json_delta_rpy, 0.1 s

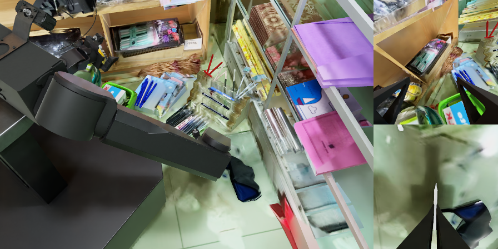R 359 -320 40, 6 9 -99, 87 -49 1, 4. L 435 230 291, 92 1 -39, -12 -94 -30, 99. Camera -190 -631 1181, 47 34 -81, 59 -81 0

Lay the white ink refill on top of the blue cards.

{"right": {"position": {"x": 7.0, "y": 16.6, "z": 15.0}, "rotation": {"roll": 0.4, "pitch": -0.6, "yaw": -3.0}, "grip": 0.00}}
